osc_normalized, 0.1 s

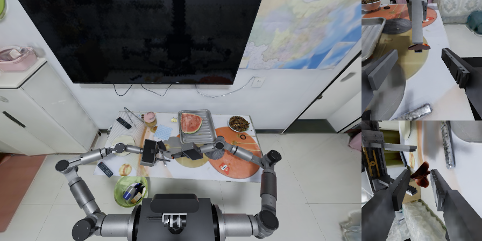R 378 25 120, 0 88 -47, 1 -47 -88, 25. L 376 61 122, -1 -91 -42, -100 1 0, 54. Camera -46 -18 1027, 63 0 -78, 0 -100 0

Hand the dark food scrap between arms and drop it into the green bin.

[0.000, 0.000, 0.000, 0.000, 0.000, 0.000, 1.00, 0.000, -0.026, -0.016, 0.003, 0.002, -0.003, -0.03]
